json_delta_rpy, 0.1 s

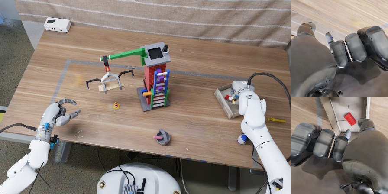R 634 -411 87, 0 -8 -100, -92 38 -3, 27, tips -49 -144 233, -46 -178 233, -20 -143 134, 1 -143 131, 21 -149 124. L 465 300 145, 49 -61 -62, 77 63 0, 29, tips -66 146 219, -65 184 219, -32 149 122, -11 151 120, 9 156 112. Camera 32 -62 1116, 47 6 -88, 12 -99 0

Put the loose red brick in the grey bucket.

{"right": {"position": {"x": 2.1, "y": -2.1, "z": -0.5}, "rotation": {"roll": 0.3, "pitch": -0.2, "yaw": -0.5}, "grip": 0.31}, "left": {"grip": 0.34}}
